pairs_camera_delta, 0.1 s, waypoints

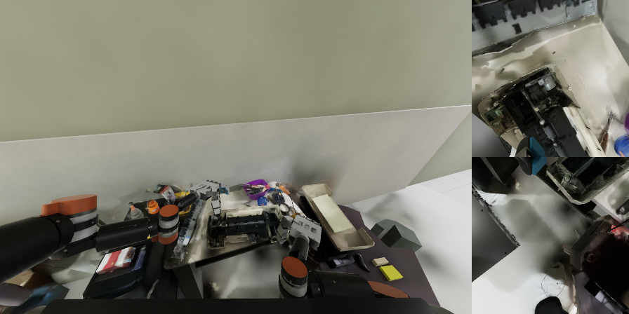R 256 392 628, -20 92 34, -93 -7 -37, 141, tips -101 -34 150, -164 -200 127, -135 -219 125, -105 -236 123. L -102 274 731, 4 95 30, -8 -30 95, 144, tips -104 36 147, -156 203 128, -127 221 126, -94 234 127. Base. Camera 754, 0 -87 -50

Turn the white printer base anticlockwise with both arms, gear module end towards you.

R: position x=+0 y=+0 z=+0 rotation rx=+0.0 ry=+0.2 rz=+0.1 thumb thumb_x=+0 thumb_y=+0 thumb_z=+0 index index_x=+0 index_y=+0 index_z=+0 middle middle_x=+0 middle_y=+0 middle_z=+0 ring ring_x=+0 ring_y=+0 ring_z=+0 | L: position x=+0 y=+0 z=+0 rotation rx=-0.3 ry=+0.2 rz=-0.5 grip=+1 thumb thumb_x=-1 thumb_y=+0 thumb_z=+0 index index_x=-1 index_y=+2 index_z=-1 middle middle_x=+0 middle_y=+0 middle_z=+0 ring ring_x=+0 ring_y=+1 ring_z=+0 | base forward=+19 left=+5 turn_left=-1.4
